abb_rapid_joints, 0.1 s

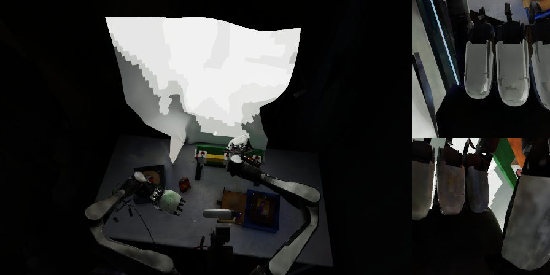R joints 1 -80 63 -63 -70 -12, 504 -149 215, 1 14 -99, -99 13 1, 28, tips 44 99 69, 47 45 75, 26 76 7, 41 75 -7, 54 72 -21. L joints 36 -49 73 103 -79 17, 299 210 98, -48 20 -85, -32 -95 -5, 32, tips 46 -99 67, 45 -41 71, 25 -71 7, 30 -78 -17, 50 -69 -22. Camera -93 22 1288, 56 0 -83, -2 -100 -2
T_ROB_R: MoveAbsJ [1.0,-79.7,63.3,-63.1,-70.3,-11.6], vmax, fine, tool0;
T_ROB_R: g_MoveTo 27.7;
T_ROB_R: Set_thumb [43.9,98.9,68.9];
T_ROB_R: Set_index [46.6,45.5,75.2];
T_ROB_R: Set_middle [26.1,75.7,6.5];
T_ROB_R: Set_ring [40.7,74.5,-7.5];
T_ROB_R: Set_little [54.3,72.2,-21.3];
T_ROB_L: MoveAbsJ [36.0,-48.9,72.8,102.7,-79.0,16.8], vmax, fine, tool0;
T_ROB_L: g_MoveTo 32.4;
T_ROB_L: Set_thumb [45.9,-98.8,67.5];
T_ROB_L: Set_index [44.5,-40.8,70.9];
T_ROB_L: Set_middle [25.4,-71.1,6.6];
T_ROB_L: Set_ring [30.1,-77.9,-17.5];
T_ROB_L: Set_little [50.5,-69.0,-21.5];

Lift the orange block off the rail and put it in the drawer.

T_ROB_R: MoveAbsJ [-0.3,-79.7,63.3,-63.9,-69.7,-10.5], vmax, fine, tool0;
T_ROB_R: g_MoveTo 34.3;
T_ROB_R: Set_thumb [43.9,98.6,68.8];
T_ROB_R: Set_index [46.6,45.9,75.1];
T_ROB_L: g_MoveTo 36.7;
T_ROB_L: Set_thumb [46.3,-98.4,67.2];
T_ROB_L: Set_index [44.6,-41.6,70.7];
T_ROB_L: Set_ring [30.0,-77.8,-17.6];
